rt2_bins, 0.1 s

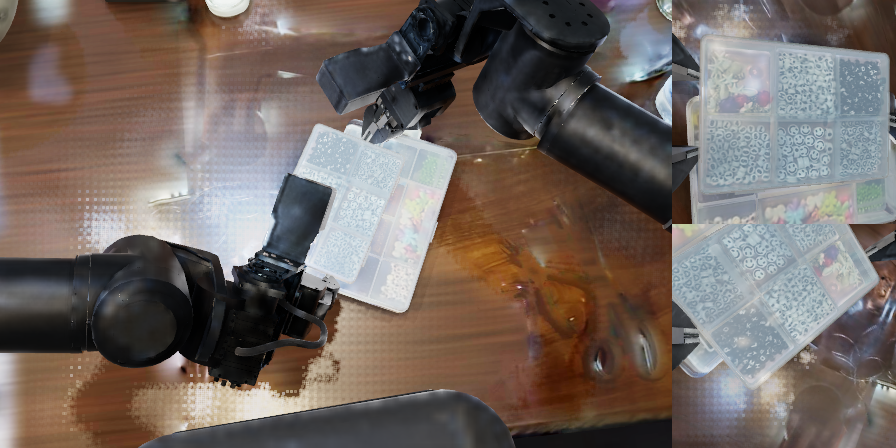R 464 -98 53, -14 37 -92, 93 36 1, 0. L 305 14 49, 34 -20 -92, -51 -86 0, 49. Camera 145 -23 867, 26 -1 -97, -14 -99 -2

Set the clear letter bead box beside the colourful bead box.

0 127 129 128 128 128 128 254 129 127 128 128 128 128 139
